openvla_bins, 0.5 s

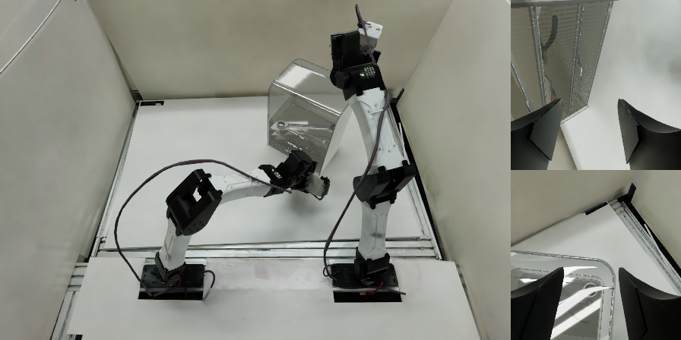R 298 -293 846, 49 -48 73, 86 42 -30, 59. L 148 -10 1001, 52 -15 84, -21 93 29, 59. Camera 956, -3 -52 -85

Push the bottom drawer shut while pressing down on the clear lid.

128 127 127 129 128 128 173 128 128 128 128 128 128 174
